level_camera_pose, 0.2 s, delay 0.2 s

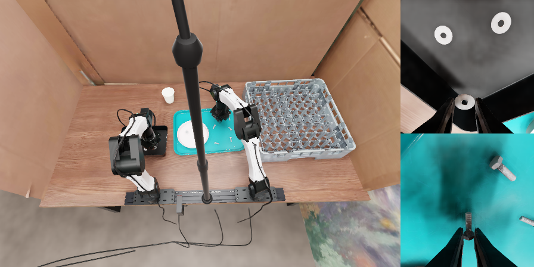R 100 957 618, 2 100 -5, 82 -4 -58, 10. L -264 926 436, 2 100 -5, 60 2 80, 20. Camera 989, -1 87 49, 100 2 0
R525739404502600495582496442010 L434732359502600495560502580020

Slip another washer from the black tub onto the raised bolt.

R523734403493600503600507496000 L445719364512599495558497582009
